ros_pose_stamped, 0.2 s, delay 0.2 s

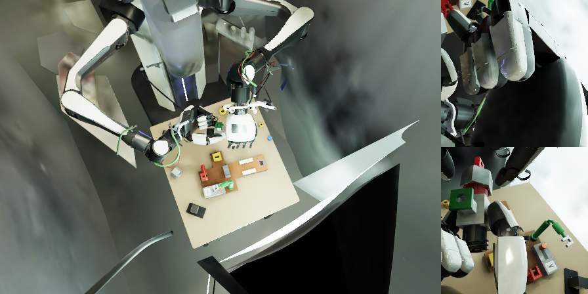R 373 21 193, 53 60 -60, 84 -43 32, 30, tips 43 101 66, 46 45 72, 22 75 5, 35 74 -9, 46 75 -28. L 398 73 208, -29 -40 -87, 93 -34 -15, 52, tips 37 -113 75, 39 -35 77, 22 -73 14, 36 -74 -2, 51 -73 -16. Camera 766 -135 1452, -26 10 -96, 37 93 0
right_pose: {position: {x: 0.3731, y: 0.0208, z: 0.1926}, orientation: {x: -0.725, y: -0.525, z: -0.436, w: 0.095}}
right_gripper: {position: 0.0303}
right_thumb: {thumb_x: 0.0430, thumb_y: 0.1012, thumb_z: 0.0661}
right_index: {index_x: 0.0457, index_y: 0.0449, index_z: 0.0721}
right_middle: {middle_x: 0.0218, middle_y: 0.0746, middle_z: 0.0052}
right_ring: {ring_x: 0.0351, ring_y: 0.0744, ring_z: -0.0088}
right_little: {little_x: 0.0462, little_y: 0.0746, little_z: -0.0281}
left_pose: {position: {x: 0.3981, y: 0.0732, z: 0.2084}, orientation: {x: 0.783, y: 0.567, z: -0.243, w: 0.079}}
left_gripper: {position: 0.0525}
left_thumb: {thumb_x: 0.0370, thumb_y: -0.1132, thumb_z: 0.0747}
left_index: {index_x: 0.0391, index_y: -0.0352, index_z: 0.0771}
left_middle: {middle_x: 0.0220, middle_y: -0.0732, middle_z: 0.0138}
left_ring: {ring_x: 0.0355, ring_y: -0.0740, ring_z: -0.0018}
left_little: {little_x: 0.0505, little_y: -0.0731, little_z: -0.0160}

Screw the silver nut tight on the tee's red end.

right_pose: {position: {x: 0.3830, y: 0.0201, z: 0.1879}, orientation: {x: -0.660, y: -0.553, z: -0.509, w: -0.003}}
right_gripper: {position: 0.0153}
right_thumb: {thumb_x: 0.0431, thumb_y: 0.1014, thumb_z: 0.0661}
right_index: {index_x: 0.0457, index_y: 0.0448, index_z: 0.0722}
left_pose: {position: {x: 0.4074, y: 0.0688, z: 0.2033}, orientation: {x: 0.715, y: 0.635, z: -0.292, w: -0.023}}
left_gripper: {position: 0.0583}
left_thumb: {thumb_x: 0.0370, thumb_y: -0.1131, thumb_z: 0.0747}
left_index: {index_x: 0.0391, index_y: -0.0357, index_z: 0.0769}
